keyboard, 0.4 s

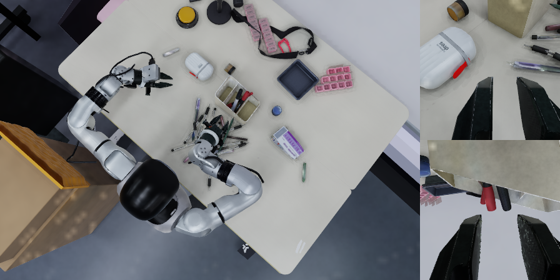R 34 1183 195, 46 58 68, -75 -16 64, 25. L -148 1195 330, 86 51 1, 1 -1 -100, 17. Camera 1328, -1 99 11, 100 1 0

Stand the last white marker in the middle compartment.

R> a19 f15 s32 k9 e8 j12 L> x1
